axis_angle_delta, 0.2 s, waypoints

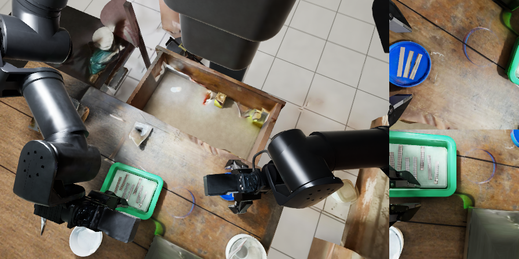R 457 -72 39, -3 21 -98, 99 12 0, 28. L 265 178 8, 13 -26 -96, -88 -48 1, 101. Camera 340 100 691, -27 -13 -96, -43 90 0

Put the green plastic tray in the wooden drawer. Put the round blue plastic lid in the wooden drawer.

right position: -0.1 0.1 0.0; rotation: 0.89 0.23 0.38 0.4; gripper: 2.3
left position: 0.1 0.1 0.0; rotation: 0.73 -0.64 0.25 0.4; gripper: 9.6
